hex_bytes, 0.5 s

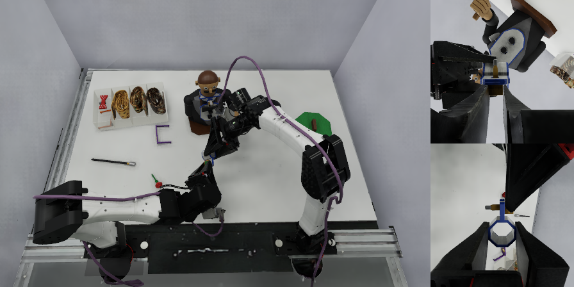R 7 803 429, -75 64 -16, -63 -76 -12, 36. L -4 806 382, 38 48 79, -77 63 -1, 16. Camera 962, 2 87 50, 100 -3 0

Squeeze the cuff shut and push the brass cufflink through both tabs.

8008058097FA8057EDFFF8047F27F78057E97ECAA1
